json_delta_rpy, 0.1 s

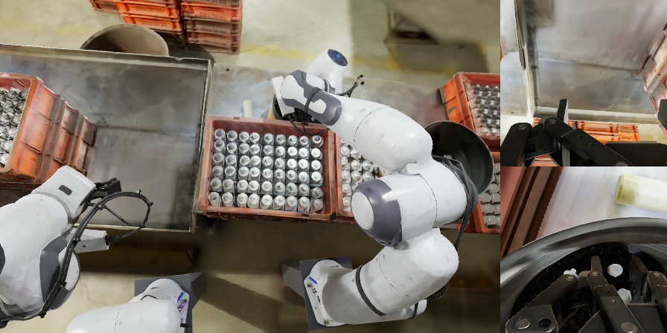R 623 -182 97, -4 34 -94, 98 18 2, 34. L 349 361 360, 48 1 -88, 1 100 2, 88. Camera 169 27 1027, 27 -8 -96, -10 -99 5

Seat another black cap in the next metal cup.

{"left": {"grip": 1.00}}
